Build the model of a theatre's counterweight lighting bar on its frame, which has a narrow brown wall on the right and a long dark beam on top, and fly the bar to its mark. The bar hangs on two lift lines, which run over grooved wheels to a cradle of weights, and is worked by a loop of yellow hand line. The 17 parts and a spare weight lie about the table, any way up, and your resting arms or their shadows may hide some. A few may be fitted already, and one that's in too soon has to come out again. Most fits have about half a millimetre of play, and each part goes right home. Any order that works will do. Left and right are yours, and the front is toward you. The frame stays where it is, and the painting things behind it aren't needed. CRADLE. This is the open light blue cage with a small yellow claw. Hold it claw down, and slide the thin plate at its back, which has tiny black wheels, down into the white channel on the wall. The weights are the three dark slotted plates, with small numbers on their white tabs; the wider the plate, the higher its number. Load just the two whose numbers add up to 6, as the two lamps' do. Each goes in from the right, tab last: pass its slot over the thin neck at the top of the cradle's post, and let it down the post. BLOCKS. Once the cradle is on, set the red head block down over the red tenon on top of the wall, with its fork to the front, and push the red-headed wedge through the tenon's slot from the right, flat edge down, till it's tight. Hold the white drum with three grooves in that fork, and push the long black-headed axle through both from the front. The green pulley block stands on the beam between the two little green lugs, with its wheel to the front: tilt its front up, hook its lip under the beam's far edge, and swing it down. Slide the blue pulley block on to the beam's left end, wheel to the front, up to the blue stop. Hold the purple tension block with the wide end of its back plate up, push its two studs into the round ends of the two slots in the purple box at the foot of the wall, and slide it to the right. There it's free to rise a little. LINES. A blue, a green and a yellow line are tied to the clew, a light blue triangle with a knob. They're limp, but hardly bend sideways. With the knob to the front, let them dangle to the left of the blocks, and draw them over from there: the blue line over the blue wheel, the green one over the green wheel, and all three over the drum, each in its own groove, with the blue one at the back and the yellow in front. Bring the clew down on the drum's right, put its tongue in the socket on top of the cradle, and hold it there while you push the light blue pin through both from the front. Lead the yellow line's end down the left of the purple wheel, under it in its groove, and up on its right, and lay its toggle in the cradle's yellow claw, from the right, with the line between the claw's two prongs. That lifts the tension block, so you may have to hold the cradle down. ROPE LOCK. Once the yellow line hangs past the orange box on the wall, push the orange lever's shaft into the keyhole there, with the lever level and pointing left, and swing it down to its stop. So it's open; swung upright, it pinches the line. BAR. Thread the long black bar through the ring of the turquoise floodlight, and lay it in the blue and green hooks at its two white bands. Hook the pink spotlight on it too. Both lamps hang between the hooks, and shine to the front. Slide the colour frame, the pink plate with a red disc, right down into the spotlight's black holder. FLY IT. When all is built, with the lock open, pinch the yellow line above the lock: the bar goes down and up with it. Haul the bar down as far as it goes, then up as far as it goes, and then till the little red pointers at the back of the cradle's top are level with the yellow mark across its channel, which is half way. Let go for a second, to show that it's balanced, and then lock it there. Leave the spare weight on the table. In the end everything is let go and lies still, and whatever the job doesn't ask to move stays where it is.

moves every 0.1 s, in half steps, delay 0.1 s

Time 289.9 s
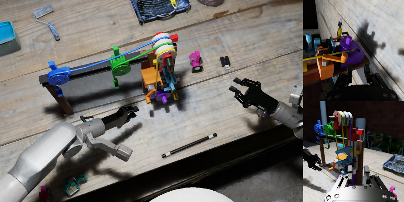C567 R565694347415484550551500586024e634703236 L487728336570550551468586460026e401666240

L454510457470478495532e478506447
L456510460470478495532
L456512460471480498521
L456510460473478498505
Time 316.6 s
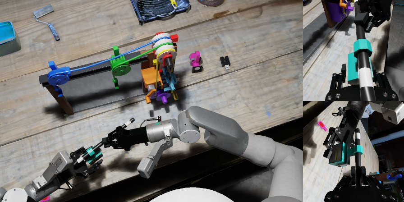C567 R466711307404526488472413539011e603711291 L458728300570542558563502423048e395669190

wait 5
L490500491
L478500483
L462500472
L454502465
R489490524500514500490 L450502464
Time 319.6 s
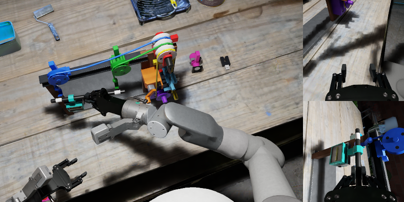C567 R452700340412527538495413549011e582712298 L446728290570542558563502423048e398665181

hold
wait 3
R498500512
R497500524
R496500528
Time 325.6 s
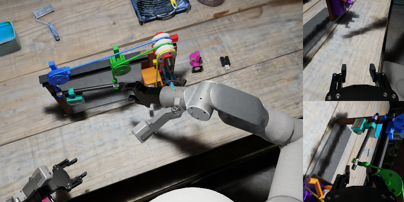C567 R487692340425559531450420532033e606688304 L446728290570542558563502423048e398665181

R559480512508494481500e540444498
R559484512508494480500e541440496
R568484516511494476500
R559484513510494480500
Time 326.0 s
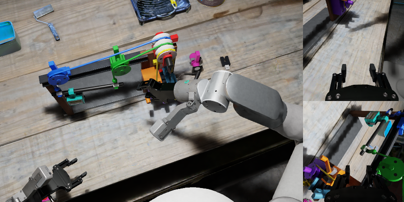C567 R502689341435569531434428523033e614678303 L446728290570542558563502423048e398665181

R559488513508494480500
R566490516509492478500e534448485
R556488517508494481500e532446483
R560490522510496480500
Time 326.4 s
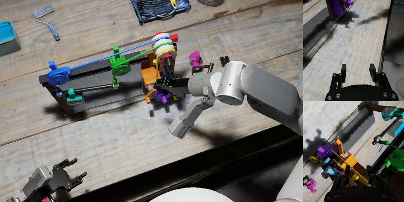C567 R513689343443576532424437517033e618672301 L446728290570542558563502423048e398665181

R566496522509492476500
R554498521506494481500
R551500524508494481500e519458485
R562506529509492476500e523448480
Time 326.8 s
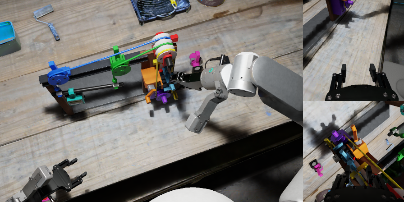C567 R524689347454583533414449508033e622666298 L446728290570542558563502423048e398665181

R554500529508496481500
R549506531508496481500
R553518539509492478500
R551516538508494480500
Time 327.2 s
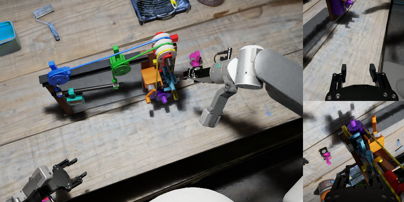C567 R535692353466587536407463500033e625659296 L446728290570542558563502423048e398665181

R544522540506496481500
R543530546506494481500
R540534548506494481500
R531540549505494483500e492482506
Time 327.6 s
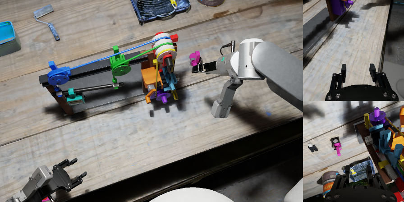C567 R545697363477589540403477495033e624657296 L446728290570542558563502423048e398665181

R525544549505494485500e489480507
R528538554505496485500
R512522531502498492500
R506530529500498494500
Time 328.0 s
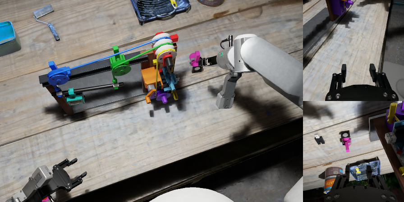C567 R550705372485590542401487492033e622656298 L446728290570542558563502423048e398665181

R508542544503496490500
R512552550502496488500e476492518
R505534526500496494500e484486510
R503526530502498494500
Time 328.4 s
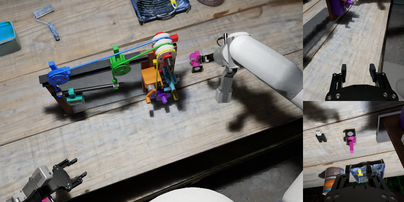C567 R552713380489590543401493489033e618656301 L446728290570542558563502423048e398665181

R501538546504498495500
R502554551500498494500
R500536527
R496534528499498496500
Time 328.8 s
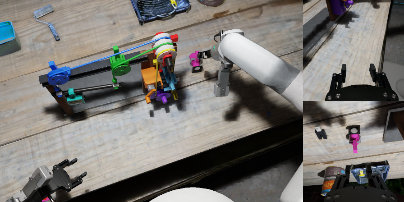C567 R553720388492590544401497488033e614657304 L446728290570542558563502423048e398665181

R493540538
R493548536499498498500
R495538530
R495530524499500498500
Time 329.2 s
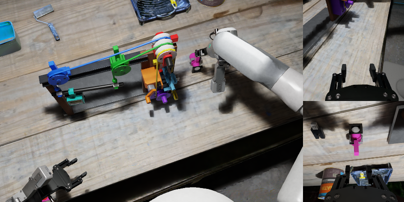C567 R552727396493589545401499487033e609659307 L446728290570542558563502423048e398665181

R496524520
R495522515501498498500
R497518511
R495514509
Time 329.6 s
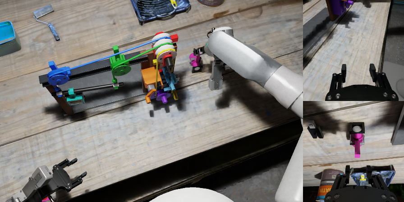C567 R552731399494589545401500486033e605661309 L446728290570542558563502423048e398665181

R497512510
R497512510
R497514510
R496512507501500498500
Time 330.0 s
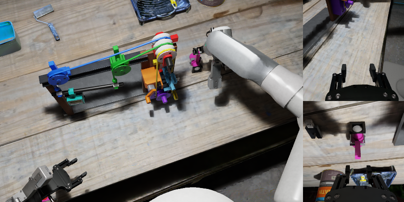C567 R551733402494589545401500486033e604661310 L446728290570542558563502423048e398665181

R497508503
R498502501
R500502500
hold
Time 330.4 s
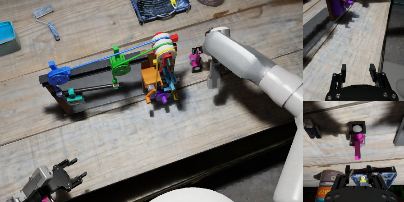C567 R551734402495589545401501486033e599662312 L446728290570542558563502423048e398665181

hold
R497516510486498498500
R496532520474498496500
R493534523471498498500
R495532517475498499500
R498522514484502497500
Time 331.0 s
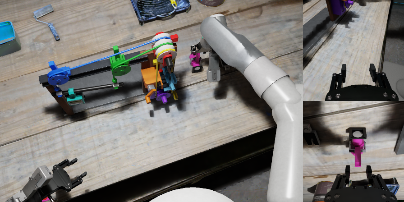C567 R551740406496596526401500484033e585664316 L446728290570542558563502423048e398665181

R498520508494502498500
R496518505
R501518504
R499516504
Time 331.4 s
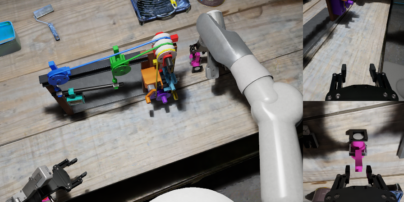C567 R551744407496597525401500484033e576667317 L446728290570542558563502423048e398665181

R498512501
R499510502e479500500
R498512501
R505508506
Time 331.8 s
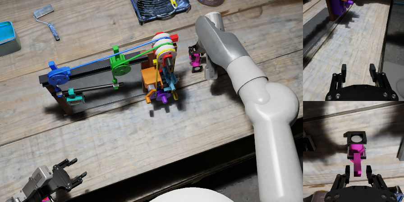C567 R550746408496597525401500484033e573668317 L446728290570542558563502423048e398665181

R499504502500500500466
R498504499499500502466
R498502499499500502479
R500500500500500500487
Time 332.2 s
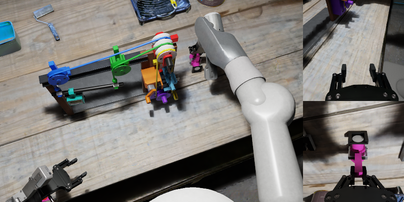C567 R550747408496597525401500484014e571668317 L446728290570542558563502423048e398665181

R502500501500500500487
R500502500500500500487
hold
hold
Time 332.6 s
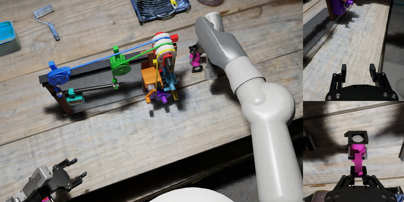C567 R550747408496597525401500484014e574667316 L446728290570542558563502423048e398665181

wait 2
R502474494
R501450490
R507444471501504504490e590452494
R507456448500508506490
R515468442500508506490
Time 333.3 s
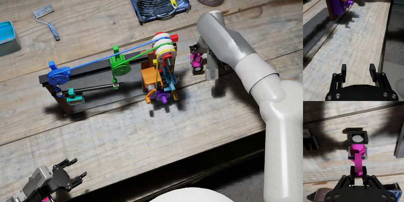C567 R551740401496597524401499488014e586662315 L446728290570542558563502423048e398665181

R509470442502508507490
R509474436502510509490
R509474434500510508490
R508474433500510506490
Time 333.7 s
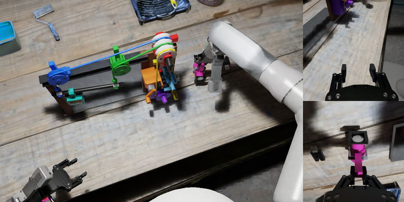C567 R553736387493597524400494496014e604657310 L446728290570542558563502423048e398665181

R504474432502510507490
R502476432502508509490
R499476433500510508490
R495474434500512506490
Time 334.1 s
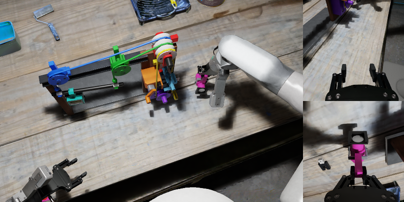C567 R553733373490597524401489504014e615655303 L446728290570542558563502423048e398665181

R490472434502510507490
R484472435502510509490
R478474435502510509490
R475474436502510509490
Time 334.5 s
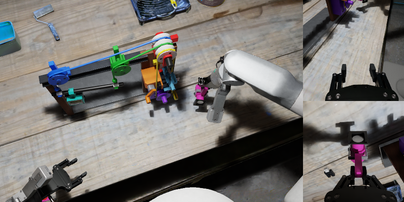C567 R550729359488596525402485512014e622655297 L446728290570542558563502423048e398665181

R470474439502512509490
R465472443502512509490e507482490
R458472444502510509490e502478494
R454472451504510507490 L515496507509498498508
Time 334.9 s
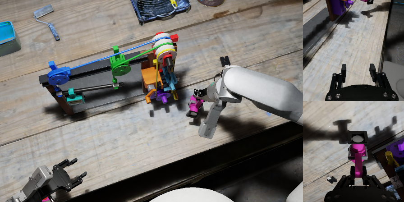C567 R543724345484595527405478523014e624653296 L446728291570541559564503423049e398665181

R447476453502508507490 L529494513518494497508
R445476454500508506490 L540496512520494496505
R442476457502508507490 L542496513522496496500
R439476461502508507490 L542494515522496496500
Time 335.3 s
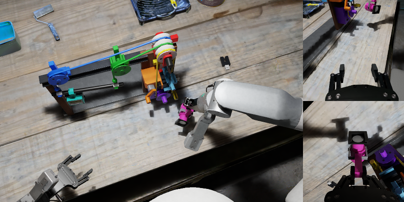C567 R533721337483595528408474530014e621650298 L452726294567531567567513427055e398666182

R436476462502508507490e458460521 L542494515520494496500
R460484480e472460508 L527498506511498497500
R461482484503502503490 L528498504511498497500
R446480478502508507490 L531494514520494498500
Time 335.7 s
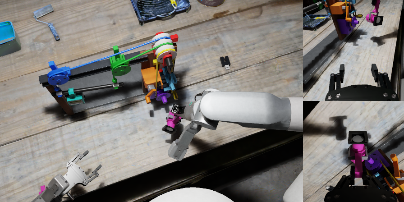C567 R524718331481594528411472535014e613644302 L457725297565521573570521432055e397668185

R431478471502506507490 L542494513520496496500
R458488481 L530498505511498497500
R457486485501504504490e460468509 L529498507512498495500
R443482483502508507490e447462511 L533494514520496496500
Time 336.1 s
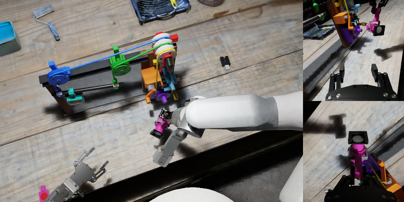C567 R514716325479594528414469540014e605641305 L462723300562510578573528438055e395671190

R432476482505506506490 L542496513520496496500
R457486489 L527500506511498497500
R455486489503504505490 L527498508511498497500
R446484484500508506490 L527494514518494497500
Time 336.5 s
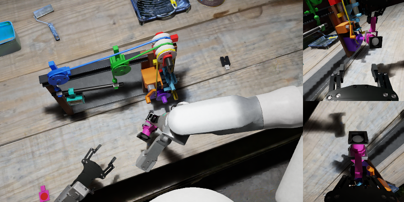C567 R504713322478593530417466544014e595636308 L468722302559499580576535444055e395676196

R441484480500504506490 L534496512516496496500
R452488488501504504490e453480503 L527500508511498497500
R461488490e461480499 L524500511507498498500
R470486497503504503490 L520498516
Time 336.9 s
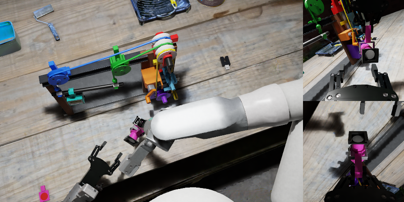C567 R494712319477592530419464547014e586635309 L473721305557491582578538450055e395680202

R474488496 L518496516502500499500
R478492496 L512494514
R482492497501502502490 L511496512e503516505
R482492497 L509496511504500501500e503516503
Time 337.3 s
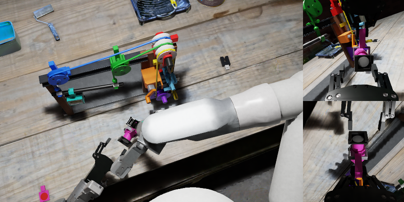C567 R491711317477592531421464549014e582634309 L476720308557489582578538450055e395683205

R482492497 L508500509
R484492497501502502490 L510500509
R484492499 L508498509
R487494496 L507496506
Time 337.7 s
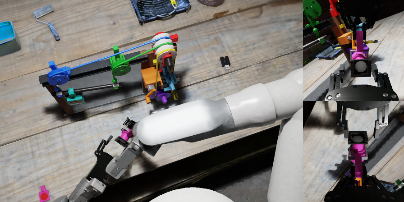C567 R488710317477592532422463550014e579633310 L477721309557489582578539451055e396684205

R492494500e499490496 L505496504
R498496501e502490494 L501496502
R498494506
R497494503
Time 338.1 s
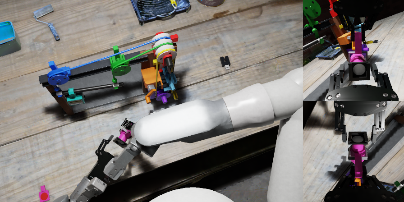C567 R488710317476592531422463550014e579632309 L478721309557489581578539451055e396685206

R498494501
R498494501
hold
hold
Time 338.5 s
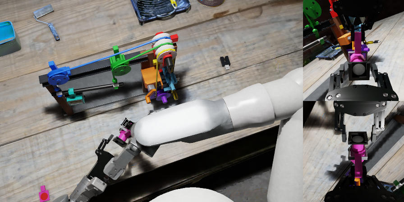C567 R487709317476592532422462549014e579632309 L478720309557489581578539451055e396685207

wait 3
L509498511501500496500
L517498520502502494500
L515498519
L512496516
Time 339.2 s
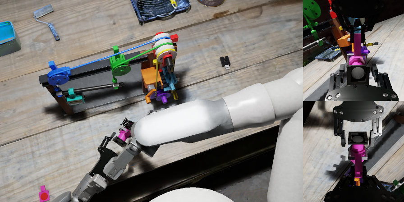C567 R487709317476592532422462549014e579632309 L480720312557487581578537450055e396687209

L511498514
L509498513
L504500507
L504498507
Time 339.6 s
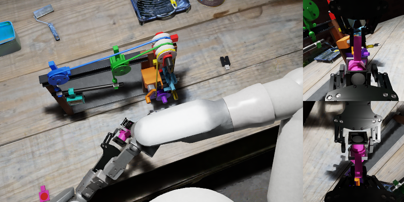C567 R487709317476592532422462549014e579632309 L482719315557487581578537450055e397688212

L505500510
L507498512
L505498510
L503498505502500501460
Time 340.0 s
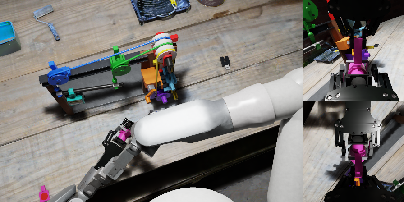C567 R487709317476592532422462549014e579632309 L483719316557487581578537450055e397689213

L499500502502500501460
L500502500500500500460
L500502500500500500460
L500502500500500500460
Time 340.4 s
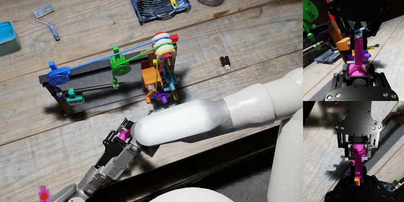C567 R487709317476592532422462549014e579632309 L483719317557486581578538451044e397689214

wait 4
R500500500500500500514
R500500500500500500511
R500502500500500500508
hold
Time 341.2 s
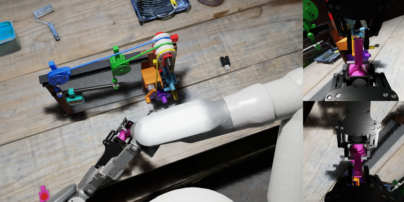C567 R487709317476591532422462549023e579632309 L483719317557486581578538451044e397689214

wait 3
R506490495
R507476492
R510460488
R512454487
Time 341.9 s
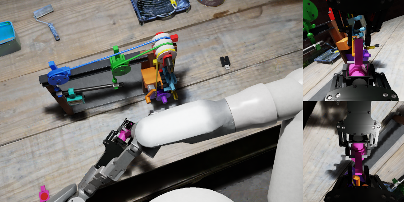C567 R488706315476592532421463549023e580630308 L483719317557486581578538451044e397689214

R506468493
R502488501
hold
hold
